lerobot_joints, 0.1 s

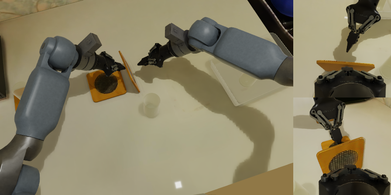R joints 14 59 -63 65 53 -18 -39, 619 12 122, 18 68 -71, 97 -26 0, 0. L joints 7 -59 17 -68 -6 33 68, 610 73 128, 16 -60 -79, -97 -26 0, 0. Camera 128 82 976, 38 -8 -92, -20 -98 0
{"right_j1.pos": 13.8, "right_j2.pos": 59.1, "right_j3.pos": -62.6, "right_j4.pos": 65.1, "right_j5.pos": 53.1, "right_j6.pos": -17.8, "right_j7.pos": -39.1, "right_grip.pos": 0, "left_j1.pos": 7.3, "left_j2.pos": -58.6, "left_j3.pos": 17.1, "left_j4.pos": -68.2, "left_j5.pos": -5.9, "left_j6.pos": 32.6, "left_j7.pos": 68.1, "left_grip.pos": 0}

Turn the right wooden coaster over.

{"right_j1.pos": 11.2, "right_j2.pos": 61.0, "right_j3.pos": -63.3, "right_j4.pos": 61.6, "right_j5.pos": 52.3, "right_j6.pos": -14.5, "right_j7.pos": -38.6, "right_grip.pos": 0, "left_j1.pos": 7.0, "left_j2.pos": -58.3, "left_j3.pos": 17.7, "left_j4.pos": -68.3, "left_j5.pos": -6.3, "left_j6.pos": 32.7, "left_j7.pos": 67.7, "left_grip.pos": 0}
